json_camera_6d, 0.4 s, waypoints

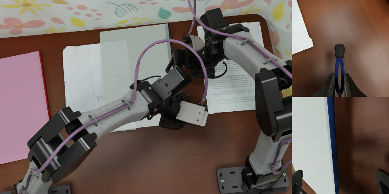R 107 -75 1014, -56 32 77, 83 12 55, 89. L 125 68 978, 59 38 71, -30 92 -25, 10. Camera 1018, 0 -25 -97
{"right": {"position": [0.107, -0.075, 1.014], "rotation": [-0.084, -0.939, 0.332, 0.826, 0.121, 0.551], "gripper": 0.089}, "left": {"position": [0.125, 0.068, 0.978], "rotation": [0.753, 0.063, -0.656, -0.296, 0.921, -0.252], "gripper": 0.010}}

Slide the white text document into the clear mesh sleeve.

{"right": {"position": [0.179, -0.095, 1.004], "rotation": [-0.109, -0.957, 0.270, 0.897, 0.023, 0.442], "gripper": 0.090}, "left": {"position": [0.178, 0.064, 0.996], "rotation": [0.765, 0.051, -0.642, -0.287, 0.920, -0.269], "gripper": 0.000}}
